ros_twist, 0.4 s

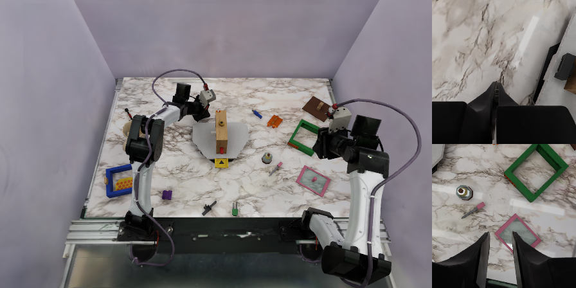R 236 -317 239, 72 17 -67, 23 -97 1, 29. L 518 72 40, 38 -76 -53, -90 -44 -1, 0. Camera -162 46 951, 50 -1 -87, -1 -100 1

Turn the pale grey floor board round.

right_twist: {linear: {x: -0.001, y: 0.000, z: 0.000}, angular: {x: 0.00, y: 0.00, z: 0.01}}
right_gripper: {position: 0.029}
left_twist: {linear: {x: -0.063, y: 0.018, z: -0.005}, angular: {x: -0.02, y: 0.01, z: 0.08}}
left_gripper: {position: 0.000}
